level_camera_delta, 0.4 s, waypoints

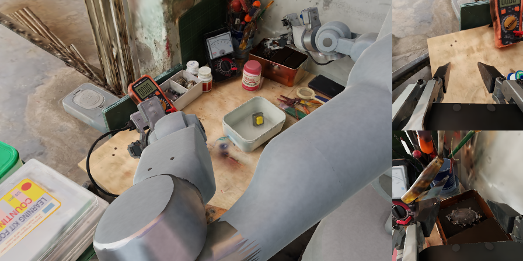R 263 739 1094, -41 52 75, 87 -1 49, 81. L -153 713 587, -39 74 54, 81 0 59, 46. Camera 864, -1 75 67, 100 1 0

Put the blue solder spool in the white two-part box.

R522466454512514507501 L500499501500500500501
